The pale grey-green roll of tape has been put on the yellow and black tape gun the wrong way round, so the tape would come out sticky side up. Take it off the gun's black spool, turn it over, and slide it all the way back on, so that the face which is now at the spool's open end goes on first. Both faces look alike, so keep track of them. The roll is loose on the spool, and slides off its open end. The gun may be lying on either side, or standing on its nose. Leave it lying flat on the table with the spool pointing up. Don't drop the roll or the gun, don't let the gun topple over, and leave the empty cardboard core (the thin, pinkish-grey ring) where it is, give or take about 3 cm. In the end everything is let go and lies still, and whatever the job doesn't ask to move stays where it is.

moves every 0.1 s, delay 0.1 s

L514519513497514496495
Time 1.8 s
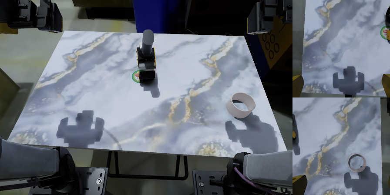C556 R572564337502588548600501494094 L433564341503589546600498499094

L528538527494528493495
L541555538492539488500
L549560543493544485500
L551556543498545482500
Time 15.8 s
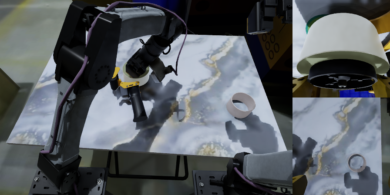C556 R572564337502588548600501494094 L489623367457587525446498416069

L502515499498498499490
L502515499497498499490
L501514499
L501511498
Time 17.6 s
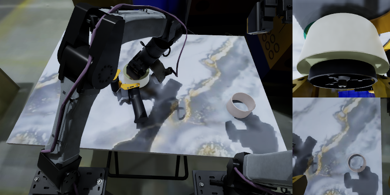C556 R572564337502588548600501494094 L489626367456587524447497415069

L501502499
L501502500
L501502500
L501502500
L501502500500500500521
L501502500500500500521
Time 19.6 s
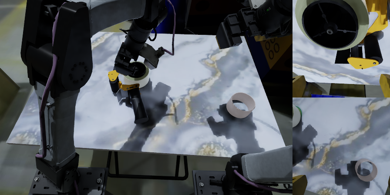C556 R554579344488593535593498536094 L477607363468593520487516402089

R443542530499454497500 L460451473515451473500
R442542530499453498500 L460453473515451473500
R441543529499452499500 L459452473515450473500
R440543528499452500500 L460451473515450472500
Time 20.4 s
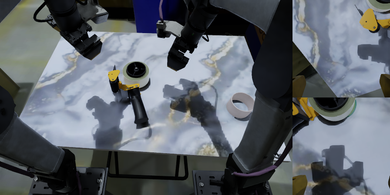C556 R519609363470595508528500596094 L447580349493595530582523447089

R440539521499452506500 L462450474517454471500
R442540516497452506500 L462447474518455471500
R462527502496465504500 L478458482515469479500
R482513490495479503500 L494471489511483486500
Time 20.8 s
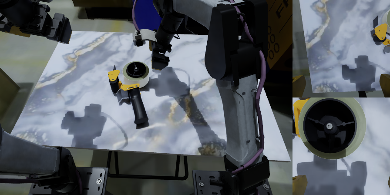C556 R500623375465594498484496599094 L431568342498591541600504494089

R498502480493489501500 L507484494507495492500
R500496484494494502500 L507488497506498495500
R500496487495496501500 L505488498506499498500
R500495489495498502500 L503488498506499499500
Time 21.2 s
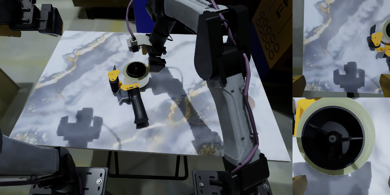C556 R499624372466594493476499597094 L432567341502591542600498498089

R500496491496499501500 L502488498505499499500
R499496494497499501500 L501490499504500500500
R500498497 L500494500503500500500
L500497501
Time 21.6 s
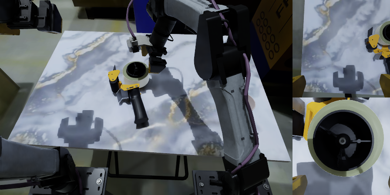C556 R499623370465593489474502597094 L433564341503589546600497499089

hold
R501502500
R501502501
R501502501
R500502501
R500502501
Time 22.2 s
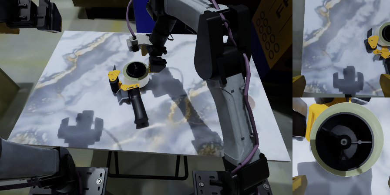C556 R499622370465593489474502597094 L433564341503589546600497499089

R500502501
R500502501
R500502501
R500502501
R501503500
R501503500
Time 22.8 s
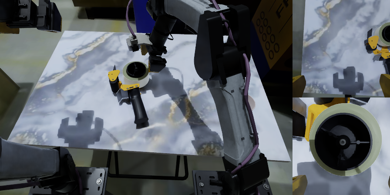C556 R499622370464593489474501597094 L433564341503588547600497499089

R501502500
hold
hold
hold
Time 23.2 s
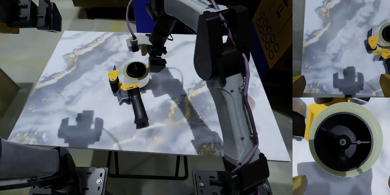C556 R499623370465593489474502597094 L433564341503588547600497499089

hold
R501516501500501500500
R501527502500502500500
R501530502
R499527505502502500500
R497523508503503501500
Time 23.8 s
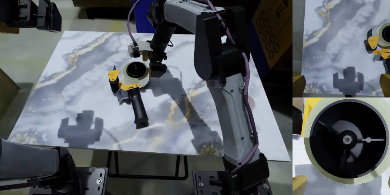C556 R500630369465593487474504597094 L433564341503588547600497499089

R498523507503503501500
R498521506502503500500
R495516504502501500500
R493510503
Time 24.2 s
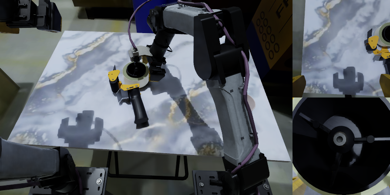C556 R499636370465593489476503597094 L433564341503588547600497499089

R493507501
R493505499
R491505498500499500500
R489505496
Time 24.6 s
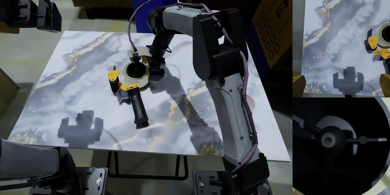C556 R499636371464593490477501597094 L433564341503588547600497499089

R487505496
R488502497
R491500499
R493499501
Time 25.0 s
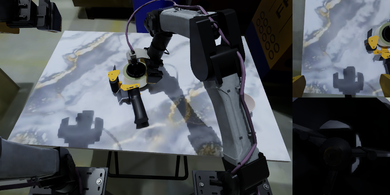C556 R497638370465593488475503597094 L433564341503588547600497499089

R494499502
R494499501
R494499501
R495500501
R495500501
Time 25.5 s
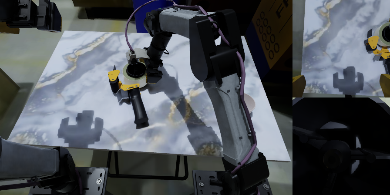C556 R497637370465593488476503597094 L433564341503588547600497499089

R495500501
R496499502
R496499502
R497499502
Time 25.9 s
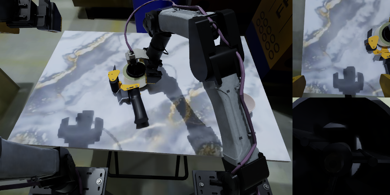C556 R496638370465593488476503597094 L433564341503588547600497499089

R497499502
R497499501
R497499501
R498499501
R498499501
R498499501
R498499501
R498499501
R498499501
R498499501
R498499501
R498499501
R498499501
R498499501501499500495
R499499501501499500495
R499500501501499500490
R501500502500500500490
R502500502500500500490
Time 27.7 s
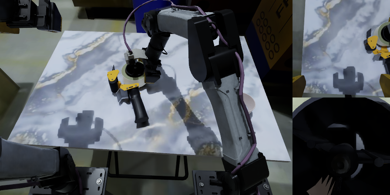C556 R495637369465593488475503597086 L433564341503588547600497499089

R502501501500500500490
R503502499500499500490
R503502499500499500495
R503502499500499500495
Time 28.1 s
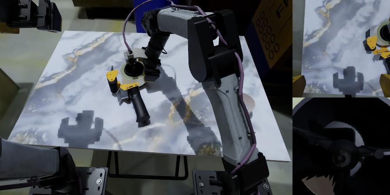C556 R495637370465593489476502597083 L433564341503588547600497499089

R503502499500499500495
R503502499500499500505
R503502499
R502502499
R503502499
R503502499
R503502499
R503502499
R503501499500500500514
R503502499499500500512
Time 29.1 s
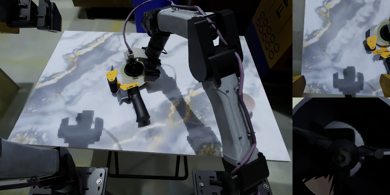C556 R495637370464593489475502597086 L433564341503588547600497499089

R503501498499500499508
R504500497
R505500497
R504500497
R503500495
R502500493498501498500
R503500491498509498500
R503500489498518499500
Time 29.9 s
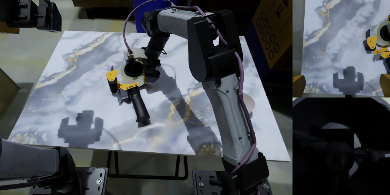C556 R495639370464593489476502597093 L433564341503588547600497499089

R502494492500518499500
R500500500500500500500
R500500500500500500500
R499500504500497500500
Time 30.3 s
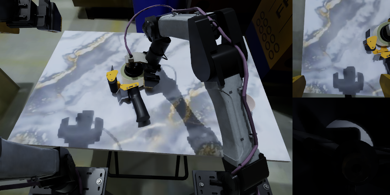C556 R494640369463592491480502598093 L433564341503588547600497499089

hold
R502501498498499499495
R502501498498500499495
R502501498498500499490
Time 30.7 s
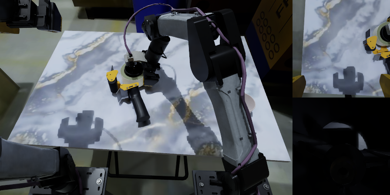C556 R494640369463592491479501598089 L433564341503588547600497499089

R502501498499500499490
R502501499499500499490
R502501499499500499495
R502501499499500499495
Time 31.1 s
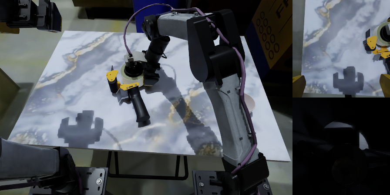C556 R494640369463592490479502598087 L433564341503588547600497499089

R501501499500500499495
R501501499500500499505
hold
R502501499
hold
R501501499
hold
R502501499
hold
R501501499
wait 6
R501501499500500500514
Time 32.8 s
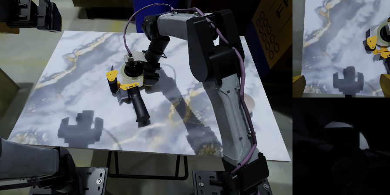C556 R494640369463592490479502598087 L433564341503588547600497499089

R501501499500500500508
R500500500500500500506
R499499502
R499499502
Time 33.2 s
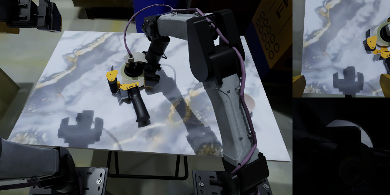C556 R495641368464592489479503598093 L433564341503588547600497499089

R499499502
R500494500501507500500
R501489498501514499500
R502488499501510499500
R502487501501504499500
R499487504
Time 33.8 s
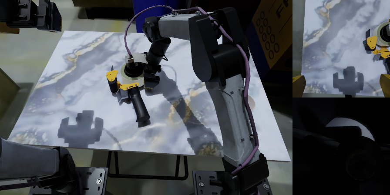C556 R496641367464593492485503599093 L433564341503588547600497499089

R499487504
R497487504
R495487505502499502500
R491487504502499502500
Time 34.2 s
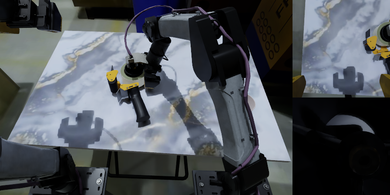C556 R496640367466594491486504599093 L433564341503588547600497499089

R488489503502499502500
R487493501
R489495500
R492495501
